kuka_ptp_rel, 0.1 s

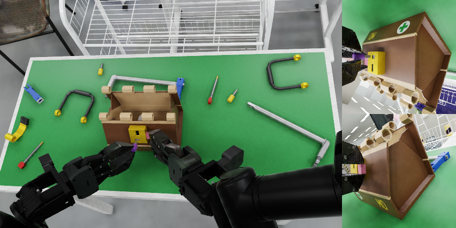R joints -91 -43 139 -127 158 -21 37, 424 3 154, 61 71 -35, -52 3 -85, 16. L joints 23 43 -18 -130 139 0 23, 389 52 159, 64 -68 -36, 51 2 86, 13. Camera 157 -198 915, 40 19 -90, 10 -98 -16

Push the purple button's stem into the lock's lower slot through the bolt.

R: GRIP(0.0)
L: PTP_REL {A1 0.48, A2 -0.61, A3 -0.32, A4 -0.63, A5 -1.97, A6 -1.10, A7 -0.42}
L: GRIP(0.0)
